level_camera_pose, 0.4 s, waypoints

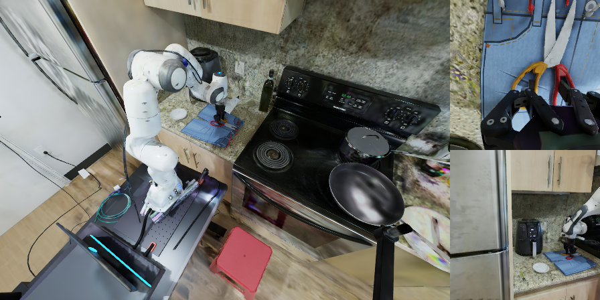R -36 851 905, 0 100 0, -48 0 -88, 48. Camera 881, -1 80 61, 100 1 0
R491713476500600500452500412048

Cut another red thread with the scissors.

R491712476500600500452500412000
